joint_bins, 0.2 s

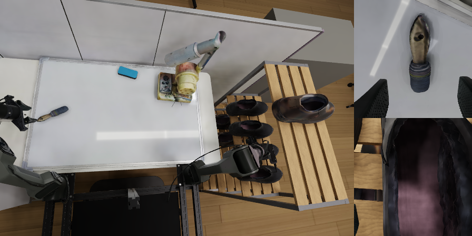R joints -74 97 -46 -20 12 30, 78 -678 102, 4 -52 -85, -100 -7 0, 93. L joints 36 105 -64 -26 59 -68, 309 424 105, 18 -34 -92, 89 45 1, 55. Camera 2 7 1057, 27 -25 -93, -9 -97 24

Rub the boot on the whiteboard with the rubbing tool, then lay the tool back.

127 134 126 120 124 135 238 128 128 128 128 128 128 139
